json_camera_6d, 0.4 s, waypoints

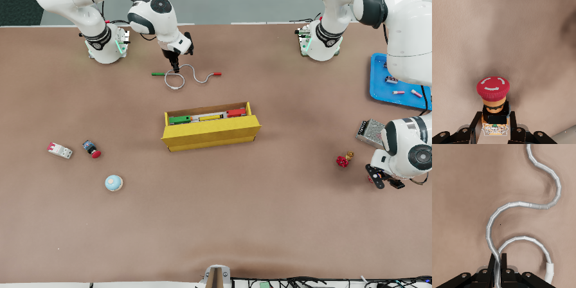R -185 -348 1196, 2 35 94, 27 90 -34, 9. L 674 120 1028, 30 24 93, -34 -88 33, 38. Camera 1044, -1 -35 -94
{"right": {"position": [-0.185, -0.348, 1.196], "rotation": [0.962, -0.262, 0.080, 0.273, 0.899, -0.343], "gripper": 0.009}, "left": {"position": [0.674, 0.120, 1.028], "rotation": [-0.894, 0.409, 0.182, -0.336, -0.881, 0.332], "gripper": 0.038}}

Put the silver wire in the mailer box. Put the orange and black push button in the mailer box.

{"right": {"position": [-0.174, -0.362, 1.079], "rotation": [0.956, -0.277, 0.099, 0.294, 0.895, -0.337], "gripper": 0.000}, "left": {"position": [0.653, 0.077, 0.945], "rotation": [-0.921, 0.325, 0.217, -0.239, -0.908, 0.345], "gripper": 0.000}}
